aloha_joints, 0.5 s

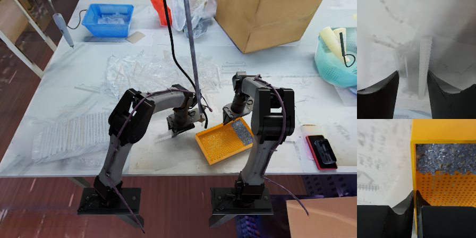R joints -1 111 75 -55 0 65, 330 -226 34, -2 0 -100, -91 -40 1, 2. L joints -41 125 91 -58 0 28, 293 18 13, -1 1 -100, -93 -36 0, 39. Camera -173 -2 838, 54 0 -84, 0 -100 0
[-0.715, 2.175, 1.596, -1.004, -0.006, 0.490, 0.45, -0.022, 1.937, 1.316, -0.968, 0.000, 1.129, 0.02]

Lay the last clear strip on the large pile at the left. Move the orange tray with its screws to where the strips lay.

[-0.693, 2.114, 1.669, -1.142, -0.003, 0.417, 0.00, -0.021, 1.931, 1.320, -0.980, 0.001, 1.128, 0.00]
